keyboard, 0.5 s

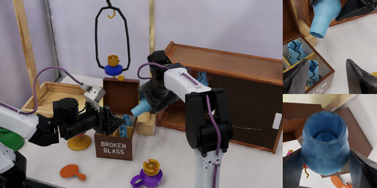R 22 678 953, -8 78 62, 56 55 -62, 59. L -86 669 862, 75 4 65, 66 -8 -75, 49. Camera 884, 0 55 83, 100 0 0

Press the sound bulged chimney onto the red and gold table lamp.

R> a14 f7 s9 k9 j10 x14 L> x1
